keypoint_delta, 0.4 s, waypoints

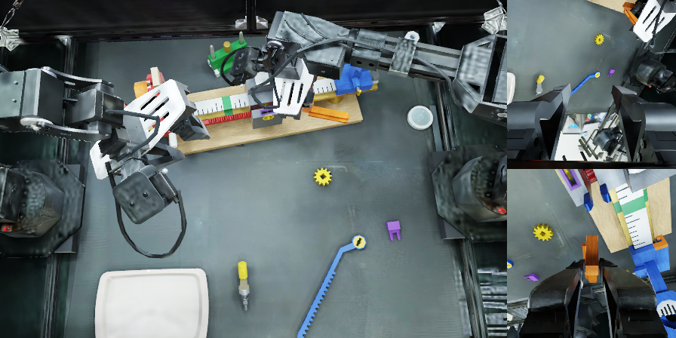R 101 723 340, 26 97 -2, 23 -4 97, 14. L -87 534 185, 51 86 7, 77 -49 40, 43. Camera 885, 0 96 27, 100 0 0

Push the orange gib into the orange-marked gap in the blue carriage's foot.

R466515590509500525489503499 L500500500504498502497502498
